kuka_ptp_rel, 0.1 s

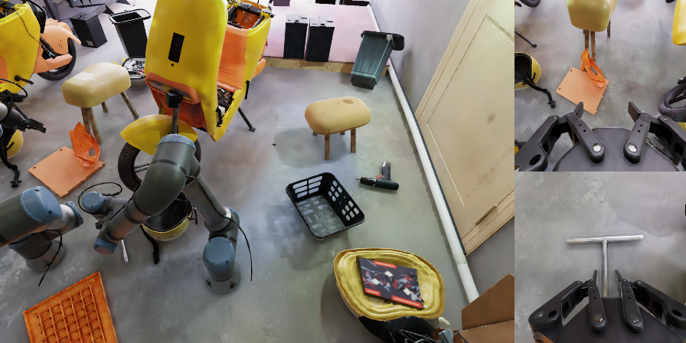R joints 3 -108 -120 -35 76 58, 166 135 37, 23 14 -96, 54 -84 1, 36. L joints -44 -54 -111 -84 70 39, 375 464 412, 48 0 -88, 2 -100 1, 88. Camera -477 -601 1210, 67 8 -74, 12 -99 0

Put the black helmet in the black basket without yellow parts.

R: PTP_REL {A1 0.16, A2 2.55, A3 0.77, A4 -3.38, A5 0.20, A6 -0.81}
R: GRIP(42.9)
